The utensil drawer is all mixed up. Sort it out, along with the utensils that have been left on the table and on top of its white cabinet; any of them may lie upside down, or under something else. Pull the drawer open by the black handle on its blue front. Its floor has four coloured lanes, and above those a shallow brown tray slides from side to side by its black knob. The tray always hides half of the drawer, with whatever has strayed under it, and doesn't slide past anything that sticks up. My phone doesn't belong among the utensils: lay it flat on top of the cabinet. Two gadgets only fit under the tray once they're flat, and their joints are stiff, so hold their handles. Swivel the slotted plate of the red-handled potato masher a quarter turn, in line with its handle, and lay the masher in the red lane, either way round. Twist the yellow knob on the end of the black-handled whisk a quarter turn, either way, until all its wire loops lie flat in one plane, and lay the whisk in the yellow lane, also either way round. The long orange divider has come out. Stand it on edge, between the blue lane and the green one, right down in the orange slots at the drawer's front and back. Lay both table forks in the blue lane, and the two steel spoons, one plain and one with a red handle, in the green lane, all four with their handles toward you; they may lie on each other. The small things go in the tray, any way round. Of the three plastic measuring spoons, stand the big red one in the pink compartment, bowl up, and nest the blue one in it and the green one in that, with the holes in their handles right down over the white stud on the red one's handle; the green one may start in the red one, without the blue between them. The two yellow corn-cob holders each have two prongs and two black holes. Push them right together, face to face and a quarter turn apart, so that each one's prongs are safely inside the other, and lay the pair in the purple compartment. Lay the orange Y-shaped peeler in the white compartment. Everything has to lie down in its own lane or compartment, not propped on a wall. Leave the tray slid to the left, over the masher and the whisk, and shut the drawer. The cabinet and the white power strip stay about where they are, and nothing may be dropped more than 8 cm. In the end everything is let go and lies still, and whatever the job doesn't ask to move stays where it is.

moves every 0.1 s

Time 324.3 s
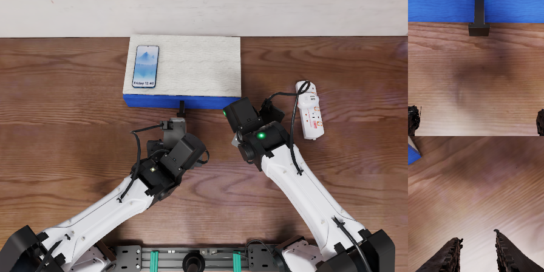C572 R537683308522591536586499450026 L482690308501577564600500498092

hold
hold
hold
hold
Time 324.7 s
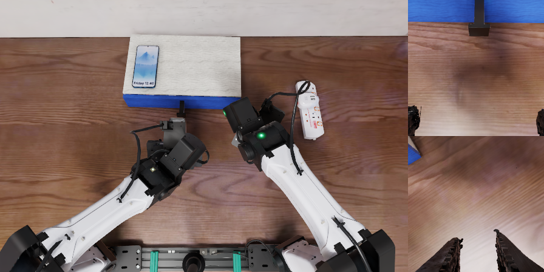C572 R537683308522591536586499450026 L482690308501577564600500498092

done
